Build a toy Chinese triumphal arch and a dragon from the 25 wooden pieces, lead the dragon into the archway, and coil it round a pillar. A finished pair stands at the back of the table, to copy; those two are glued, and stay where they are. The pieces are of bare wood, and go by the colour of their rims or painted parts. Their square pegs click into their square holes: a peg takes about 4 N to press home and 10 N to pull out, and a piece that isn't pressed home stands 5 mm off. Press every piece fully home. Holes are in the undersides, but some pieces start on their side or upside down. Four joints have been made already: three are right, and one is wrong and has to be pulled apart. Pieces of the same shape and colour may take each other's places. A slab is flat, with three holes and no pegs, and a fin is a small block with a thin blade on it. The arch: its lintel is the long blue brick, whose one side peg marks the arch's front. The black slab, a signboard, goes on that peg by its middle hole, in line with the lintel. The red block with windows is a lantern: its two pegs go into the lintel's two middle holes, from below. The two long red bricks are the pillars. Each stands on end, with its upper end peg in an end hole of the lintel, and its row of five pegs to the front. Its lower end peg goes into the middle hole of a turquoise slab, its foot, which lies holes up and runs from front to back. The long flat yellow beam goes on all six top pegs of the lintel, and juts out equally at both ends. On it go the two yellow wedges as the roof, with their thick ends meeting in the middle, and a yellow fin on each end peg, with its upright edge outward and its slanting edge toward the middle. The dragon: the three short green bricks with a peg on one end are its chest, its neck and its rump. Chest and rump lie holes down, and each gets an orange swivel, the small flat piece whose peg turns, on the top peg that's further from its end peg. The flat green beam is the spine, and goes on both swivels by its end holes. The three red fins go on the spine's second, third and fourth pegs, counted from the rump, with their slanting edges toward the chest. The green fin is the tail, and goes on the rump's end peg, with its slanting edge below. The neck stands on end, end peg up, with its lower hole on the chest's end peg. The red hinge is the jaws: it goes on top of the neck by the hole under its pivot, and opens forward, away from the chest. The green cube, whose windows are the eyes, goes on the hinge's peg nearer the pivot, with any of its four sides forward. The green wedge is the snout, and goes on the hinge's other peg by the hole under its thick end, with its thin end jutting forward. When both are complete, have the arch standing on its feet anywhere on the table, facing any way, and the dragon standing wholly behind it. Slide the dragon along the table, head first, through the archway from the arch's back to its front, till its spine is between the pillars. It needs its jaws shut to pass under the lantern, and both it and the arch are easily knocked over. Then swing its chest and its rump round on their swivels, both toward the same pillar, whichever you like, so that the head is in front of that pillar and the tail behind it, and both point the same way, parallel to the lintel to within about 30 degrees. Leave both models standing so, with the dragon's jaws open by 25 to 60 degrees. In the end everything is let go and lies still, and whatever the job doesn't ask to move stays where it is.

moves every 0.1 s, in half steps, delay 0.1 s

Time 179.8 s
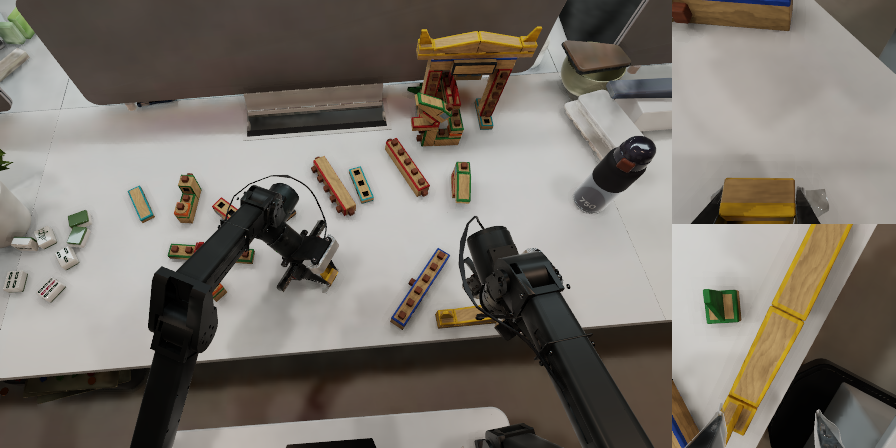C563 R569695309524596513551499414044 L495717332558574466446503416031

L486510495561534587490
L482510504567530584490
L481502510574528580490
L483498515582524573490
L488494519587522568490
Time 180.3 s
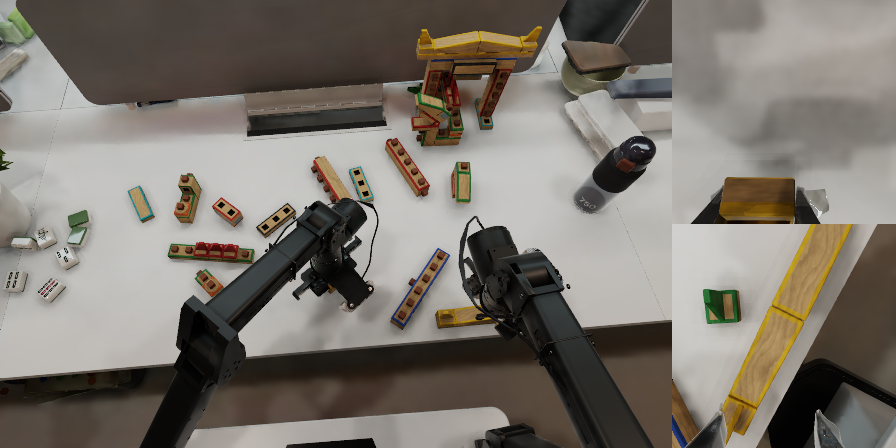C563 R569695309524596513551499414044 L494720329499600499424499434031

L494502524570516548490
L494510526553510533490
L490504525533502517490
L494492520519500508490
L499486514512500503490
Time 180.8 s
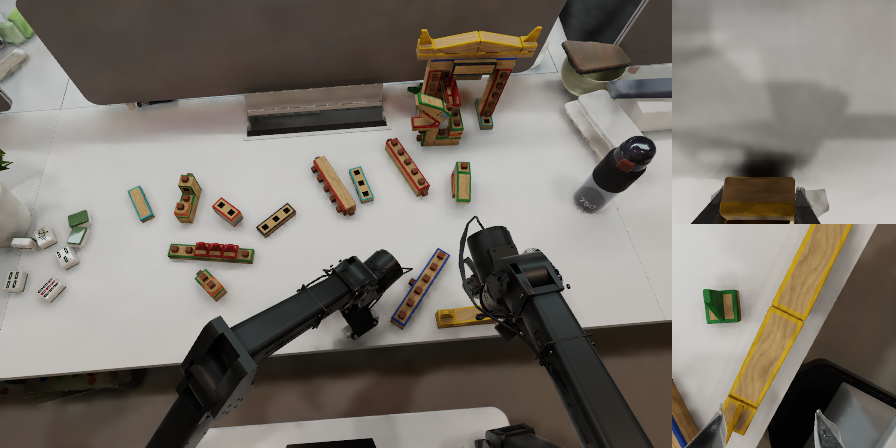C563 R569695309524596513551499414044 L493723330474589538417500444031

L497488510508500503490
L495490510508498505490
L495490510508498505490
L495490510508500505490
L493492507506500504490
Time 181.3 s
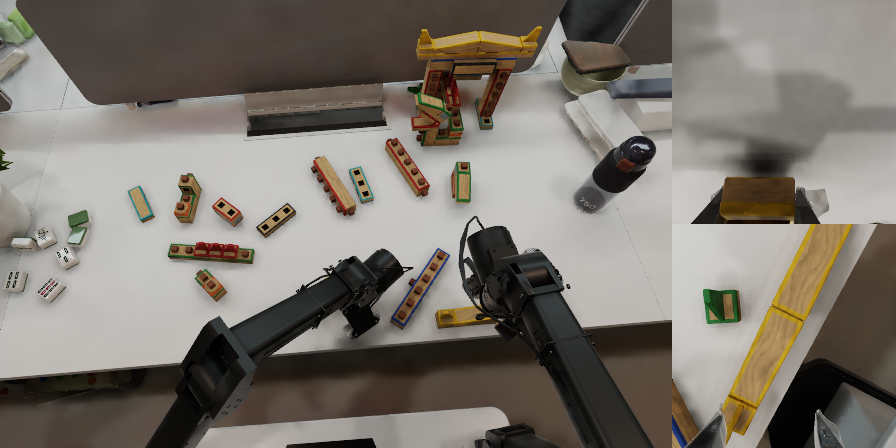C563 R569695309524596513551499414044 L493723330474588539417500444031

L495492508506500504490
L495492508506500504490
L495492508506500504490
L495492508506500504490
L495492508506500504490
L496494506506500504490
L498496504
L498498502
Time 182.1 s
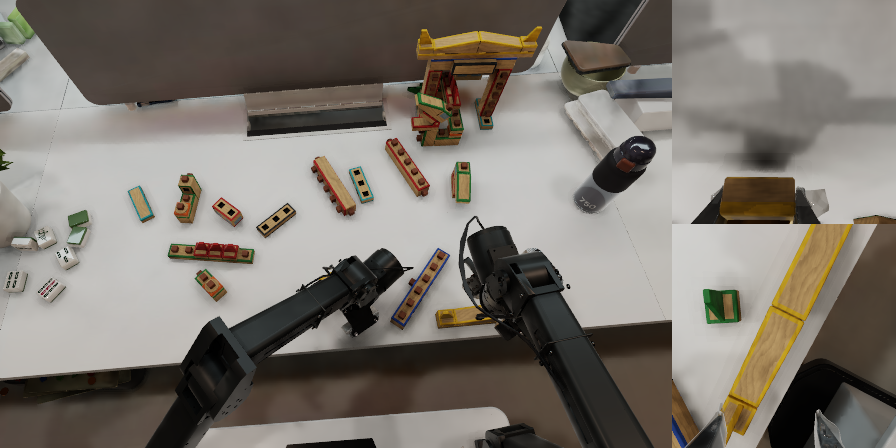C563 R569695309524596513551499414044 L493722331473587541417500444031

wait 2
L500508502500500500490
L500518502500500498490
L500520502
L502516500
L502510500
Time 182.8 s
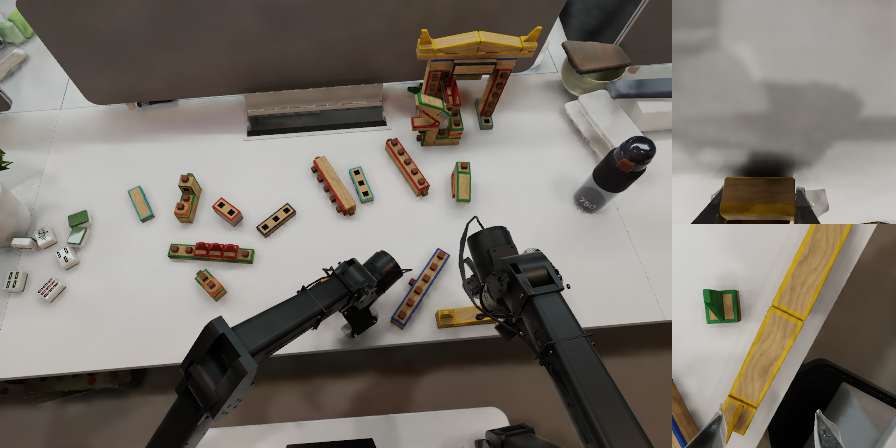C563 R569695309524596513551499414044 L493724331473587541417501444031

L500510498
L500508498
L502504500
L502504500
L502504500
L502504500
L502504500
L502504500
L502504500
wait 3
